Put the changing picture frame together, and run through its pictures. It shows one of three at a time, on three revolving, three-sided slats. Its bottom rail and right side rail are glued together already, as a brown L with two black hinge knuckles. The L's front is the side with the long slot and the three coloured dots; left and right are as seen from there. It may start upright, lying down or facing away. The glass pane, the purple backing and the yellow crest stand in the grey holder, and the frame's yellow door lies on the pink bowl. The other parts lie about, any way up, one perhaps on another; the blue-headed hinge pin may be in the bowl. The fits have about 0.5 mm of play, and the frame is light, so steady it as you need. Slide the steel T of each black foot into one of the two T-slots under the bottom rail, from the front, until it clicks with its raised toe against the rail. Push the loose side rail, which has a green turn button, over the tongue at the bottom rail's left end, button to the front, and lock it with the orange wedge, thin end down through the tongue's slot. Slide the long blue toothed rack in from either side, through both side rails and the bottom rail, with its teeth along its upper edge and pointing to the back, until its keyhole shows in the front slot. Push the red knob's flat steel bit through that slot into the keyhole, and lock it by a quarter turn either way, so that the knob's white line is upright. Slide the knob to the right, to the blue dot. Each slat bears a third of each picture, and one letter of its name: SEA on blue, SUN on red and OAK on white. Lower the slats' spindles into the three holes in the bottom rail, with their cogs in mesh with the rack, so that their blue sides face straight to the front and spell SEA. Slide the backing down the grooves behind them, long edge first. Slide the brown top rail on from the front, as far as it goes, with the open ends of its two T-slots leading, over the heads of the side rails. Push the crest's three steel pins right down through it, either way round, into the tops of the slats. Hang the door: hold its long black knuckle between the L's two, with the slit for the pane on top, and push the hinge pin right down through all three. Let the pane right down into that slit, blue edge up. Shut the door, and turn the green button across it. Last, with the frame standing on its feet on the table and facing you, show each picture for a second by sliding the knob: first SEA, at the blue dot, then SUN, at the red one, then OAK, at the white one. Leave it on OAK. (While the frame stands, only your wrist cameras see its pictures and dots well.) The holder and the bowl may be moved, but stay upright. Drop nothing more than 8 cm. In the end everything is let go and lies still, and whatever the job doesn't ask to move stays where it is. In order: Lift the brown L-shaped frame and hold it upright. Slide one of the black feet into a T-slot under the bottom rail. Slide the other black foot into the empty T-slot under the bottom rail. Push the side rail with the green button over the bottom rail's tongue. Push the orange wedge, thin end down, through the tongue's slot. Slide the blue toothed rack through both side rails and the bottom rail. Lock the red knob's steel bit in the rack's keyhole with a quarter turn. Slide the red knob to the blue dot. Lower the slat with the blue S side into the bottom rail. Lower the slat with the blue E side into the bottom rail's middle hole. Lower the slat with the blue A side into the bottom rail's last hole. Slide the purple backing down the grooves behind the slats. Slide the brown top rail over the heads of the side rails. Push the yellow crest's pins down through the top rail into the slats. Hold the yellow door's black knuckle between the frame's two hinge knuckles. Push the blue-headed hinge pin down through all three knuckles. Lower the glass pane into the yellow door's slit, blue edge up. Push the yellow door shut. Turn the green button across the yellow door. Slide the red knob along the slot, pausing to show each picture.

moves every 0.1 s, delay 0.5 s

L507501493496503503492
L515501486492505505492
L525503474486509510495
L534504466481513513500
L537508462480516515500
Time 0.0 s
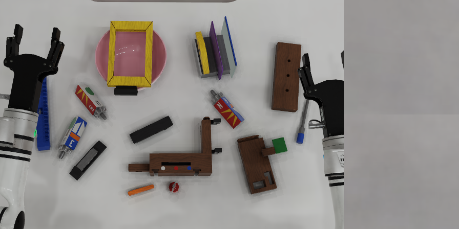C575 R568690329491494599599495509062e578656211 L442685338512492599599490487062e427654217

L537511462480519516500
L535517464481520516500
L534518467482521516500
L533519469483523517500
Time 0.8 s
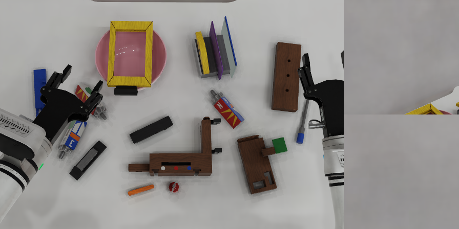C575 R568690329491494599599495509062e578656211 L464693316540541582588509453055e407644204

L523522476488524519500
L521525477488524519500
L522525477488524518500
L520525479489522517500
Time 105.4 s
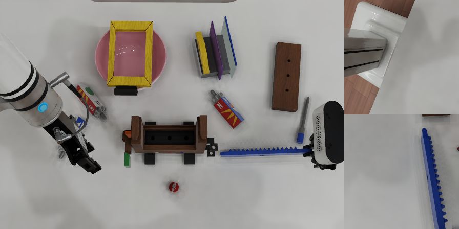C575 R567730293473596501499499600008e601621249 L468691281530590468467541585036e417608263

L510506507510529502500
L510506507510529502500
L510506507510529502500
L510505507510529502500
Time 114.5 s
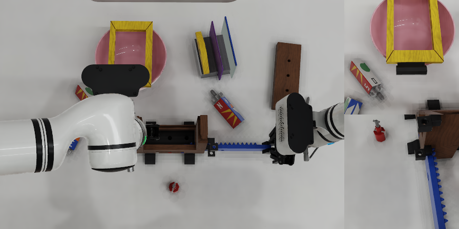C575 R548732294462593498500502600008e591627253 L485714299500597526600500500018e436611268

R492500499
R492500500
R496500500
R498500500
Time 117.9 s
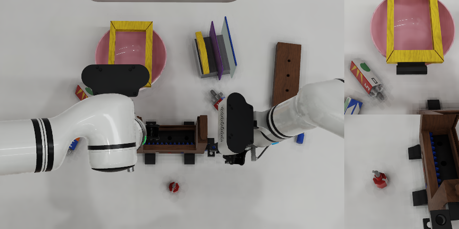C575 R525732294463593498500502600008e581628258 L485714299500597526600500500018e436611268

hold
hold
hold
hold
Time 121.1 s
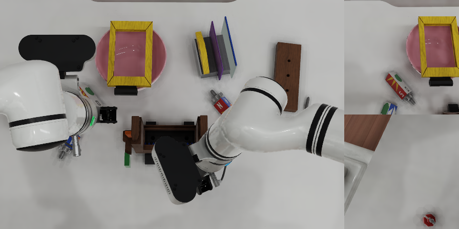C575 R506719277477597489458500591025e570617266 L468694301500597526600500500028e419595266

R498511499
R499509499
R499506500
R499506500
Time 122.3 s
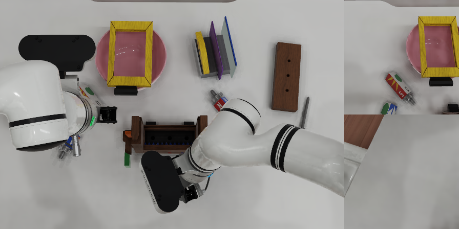C575 R501732274477597489458500591025e562626263 L468694301500597526600500500028e419595266

R501500502500500500492
R501500501500500500492
R500500500500500500492
hold
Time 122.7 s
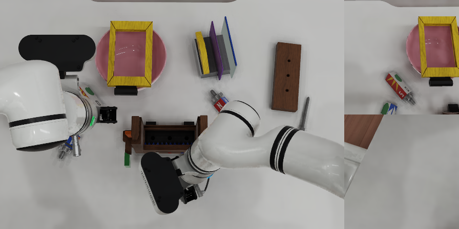C575 R501733274477597489458500591011e562627263 L468694301500597526600500500028e419595266

hold
hold
hold
R500490500 L505499497503504497505
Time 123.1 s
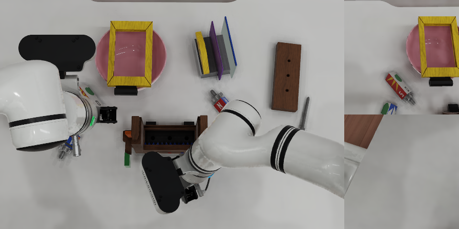C575 R501733274477597489458500591009e563626263 L468694301500597526600500500028e418595265

R501479500501499500492 L510498494507508494505
R503474501506490505492 L517498487511515489500
R506475501510481509492 L522498483514520486500
R512477499512476510492 L523498478516521484500
R512477499514475512492 L524497476516522483500
R512478499514475513492 L524498475515522483500
R513478498514475512492 L524498477516522483500
R512477499514475512492 L523499478516521483500
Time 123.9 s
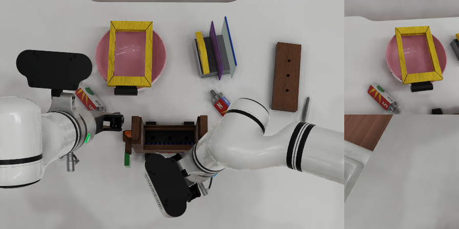C575 R502725275473596492450493586009e569622264 L474693300517591537598489483033e410598260

R511476499514475513492 L523499479516521483500
R511476500513476513492 L523498480516521483500
R511477501513477512492 L523498481516521483500
R512477502513477512492 L523497482516521482500
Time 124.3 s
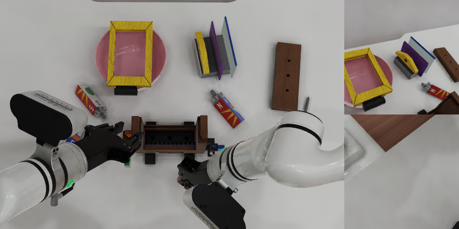C575 R507716275459591499425467557009e586618261 L485690292551572547582475448033e395608243

R513477501512477512492 L524496482516521482500
R513477502512477513492 L523497483516520483500
R512477502512477513492 L523497484515519484500
R512477501512477512492 L517497489510514488500
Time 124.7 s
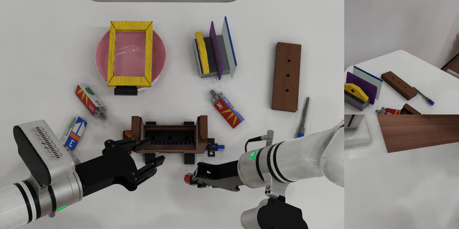C575 R511707274444583498418445515009e600615253 L495688283580545540554476419033e392623225

R510477500513476512492 L512499493507509492500
R510478501512477512492 L506500497504505496500
R510478501511478511492 L503500500
R506483501508484509492
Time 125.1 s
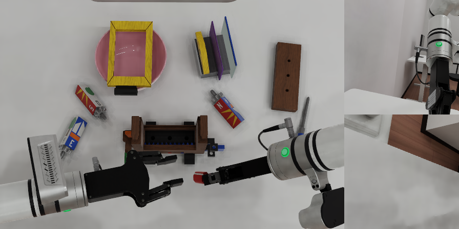C575 R517697274432573490432433472009e606618246 L505686275597515520521489403033e403639225

R503488501505490506492
R501494500502495503492
R499497501
R498499500
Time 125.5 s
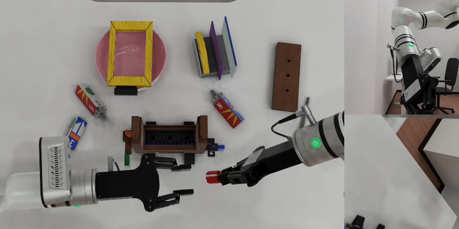C575 R522689274427564478460432438009e605620246 L509686272600504509509496400033e415644232

R498498500
R498498500
R498498500
hold
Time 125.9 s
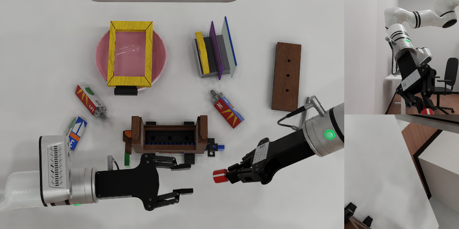C575 R524685274426561472473434430009e602619249 L509686273600504508509496400033e415644232

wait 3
L511500500
L519501501499500500500
L516500500
L513501500
L513501500
L514500499
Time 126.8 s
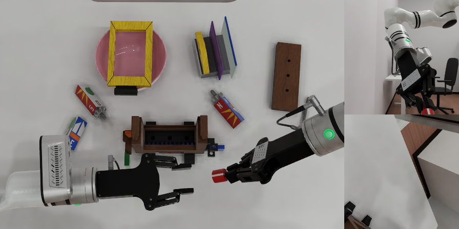C575 R523684274426561472473434430009e602619249 L509686273600504509509496400033e415644233

L511501499499500500500
L509501499
L505501499
L505500499
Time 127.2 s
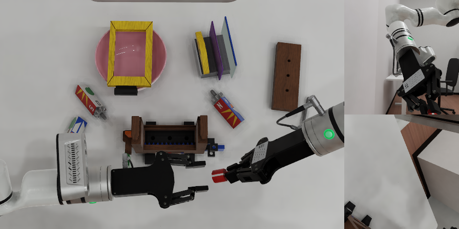C575 R523684274426561472473434430009e602619249 L516686274600504509509495401033e418645233

L506501500
L508501500
L506501500
L503501499
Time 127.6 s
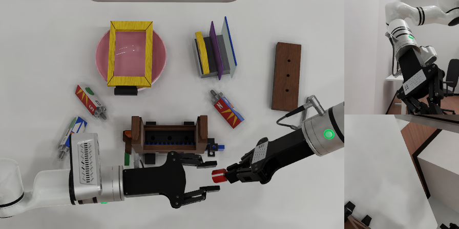C575 R523684274426561472473434430009e602619249 L520686274600504509509494401033e420646234

hold
L500501499500500500467
L500501499500500500467
L500501499500500500479
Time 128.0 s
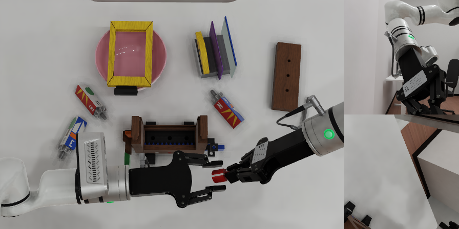C575 R523684274426561472473434430009e602619249 L522686274600503509509494401033e421646234

L500501499500500500481
L500501499500500500481
L500501500500500500481
hold
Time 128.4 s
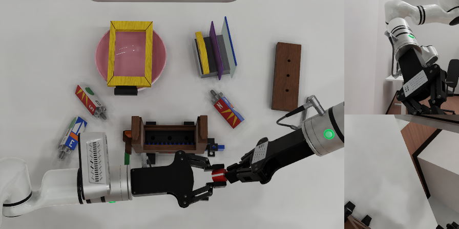C575 R523684274426560472473434430009e602619249 L522686274600503509509494401020e421647234

hold
hold
hold
R500500500500500500514
R500500500500500500512
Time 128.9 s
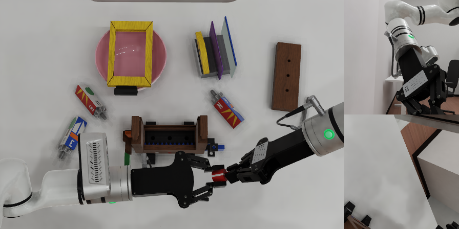C575 R523684274426561472473434430009e602619249 L523686274600503509509494401019e421647234

R500500500500500500509
L500498500
L500498500
hold
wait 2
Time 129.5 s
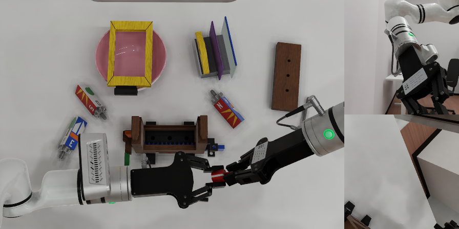C575 R523684274425560472473434430019e602620249 L522687274600504509509494401019e421647234

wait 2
R507495503
R515489506
R522482513
R523479517
R519478528501501500540 L490497500
R515478536501500499540 L480494500
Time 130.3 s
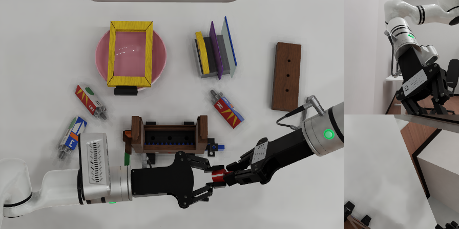C575 R523684274426560471474434430019e602619249 L523686274600503509509494401019e421647234

R491501538510494495530 L462489501
R469526535519489491511 L450485500
R456540528523486490500 L445485501
R455543524523485490500 L447485501
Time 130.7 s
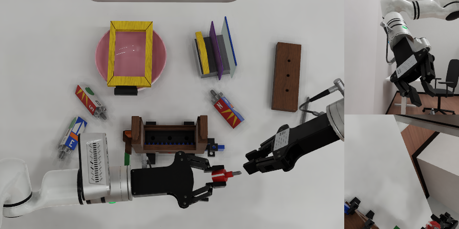C575 R531677279426561471474434429026e601615252 L522686274600503509509494401019e420646234

R454545522523485489500 L461488501
R453545523524485489500 L473493501
R454547516522485490500 L488497500
R456550510520487491500 L495500502
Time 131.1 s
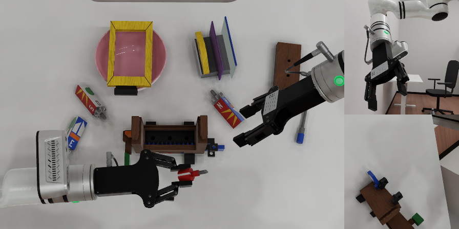C575 R526681294434572477477451416061e589611262 L506681273600503509509494401019e411642232

R469547493511492495500 L500500501
R480542479504496498500
R492533480
R494522485
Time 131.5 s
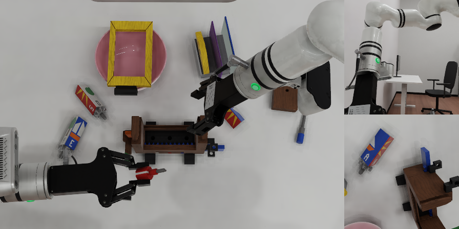C575 R508699304450586492491485402061e576615266 L492677273600503509509494401019e404637230

R498510494
R501504497
hold
hold
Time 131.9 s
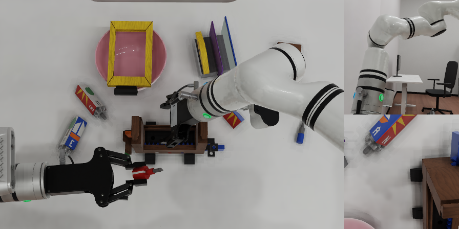C575 R496717302456590500500500400061e567622265 L491677273600503509509494401020e404637230

R502502500
R502502500
hold
hold
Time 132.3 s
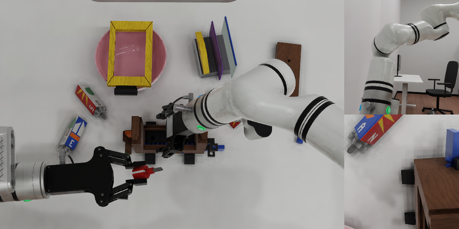C575 R495721299456590500501500400061e566625263 L491677274600503509509494401020e404637230

hold
R496507500
R493512500
R491510499
R493508500
R494507500
R494507499
R494505500
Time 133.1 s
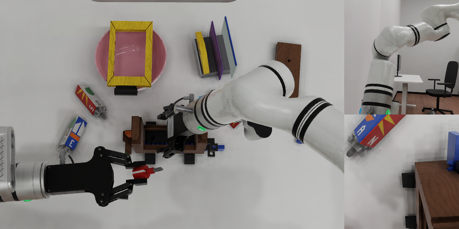C575 R495723299457590500500500400061e564626263 L491677274600503509509494401020e404637230

R494505500
R494505500
R494505499
R496503500
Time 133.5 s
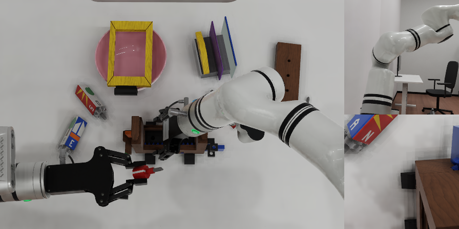C575 R493727299457590500500500400061e560628262 L491677274600503509509494401020e404637230

R497500500
R498499500
R498499500499500501460
R498499500499500501460
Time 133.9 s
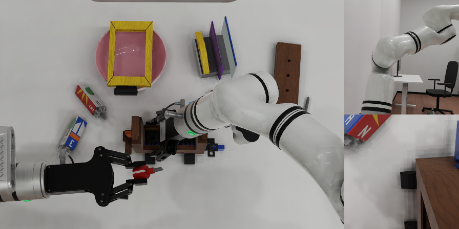C575 R491729299457590500500500400061e557629261 L491677274600503509509494401020e404637230

R498499500500500501460
R498499500500500500460
R500499500500500500460
hold
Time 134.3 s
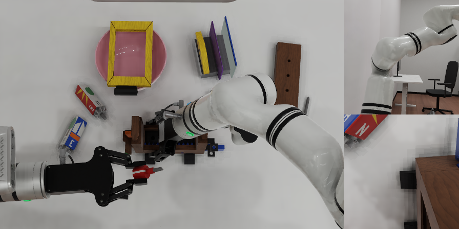C575 R491730299457590500500500400056e555630261 L491677274600503509509494401020e404637230

hold
hold
hold
R500491501 L498501498495497499490
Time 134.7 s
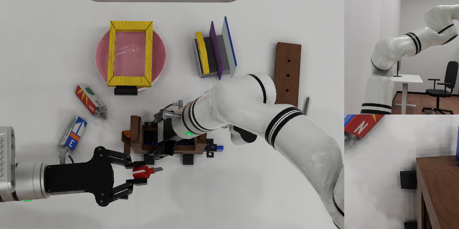C575 R490730299456590499500499400052e555630261 L491677274600503509509494401020e404637230

R500482501 L497501496490493498490
R499474500497505501490 L494504491483487497490
R499471499493510501490 L492505489477483495490
R498466499490516502490 L492506489473484495490
R496461499487521503490 L494505493471485495490
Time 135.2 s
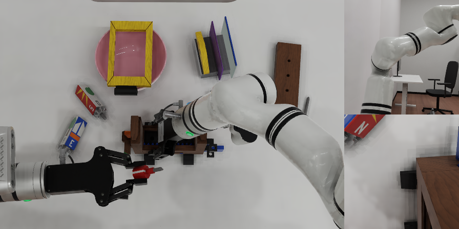C575 R490729299456590499500499400052e556629261 L492677274599503510510493401020e403637229

R495457499486522504490 L496506497469489495490
R496457499486522504490 L498507500468492495490
R496460500487521503490 L499507504469493495490
R496464499489519503490 L500507503469494495490e492489501
